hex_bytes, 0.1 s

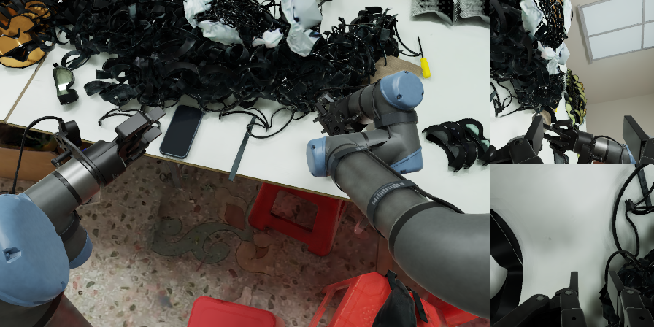R 208 905 610, -33 88 33, -62 -47 63, 29. L -163 707 480, 65 11 75, 24 -97 -7, 73. Camera 997, 1 88 48, 100 -1 0

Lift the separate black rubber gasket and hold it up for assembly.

80E7757C58337EB81D9A88008008008008008002A5
